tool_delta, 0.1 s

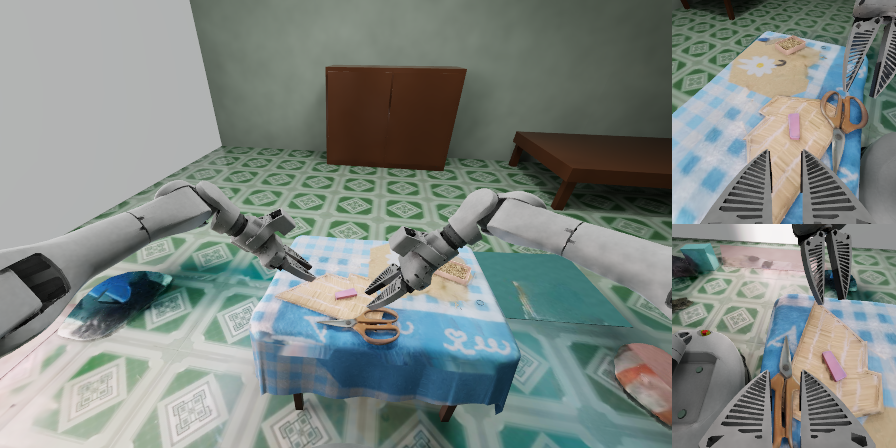R 95 534 482, -64 77 0, 0 0 100, 39. L -75 533 576, 61 76 19, 31 0 -95, 39. Base. Camera 649, 0 54 84, 100 0 0

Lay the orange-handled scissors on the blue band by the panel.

done
